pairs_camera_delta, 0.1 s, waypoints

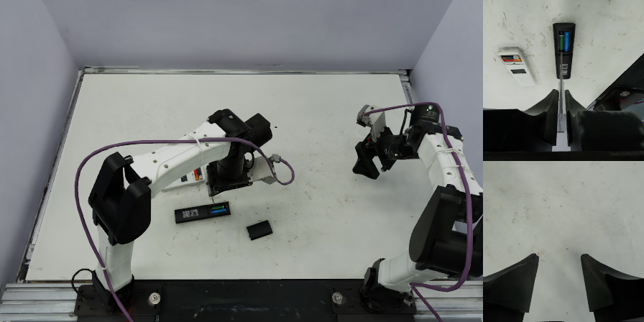R 319 -4 950, -53 1 84, 64 -65 41, 60. L -68 72 903, -7 51 86, 21 85 -49, 12. Camera 939, 0 -51 -86

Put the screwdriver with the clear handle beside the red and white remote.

R: position x=+0 y=+0 z=+0 rotation rx=+0.3 ry=+0.2 rz=+0.2 grip=+1 | L: position x=+6 y=+12 z=+20 rotation rx=-2.7 ry=-0.9 rz=+1.0 grip=-12
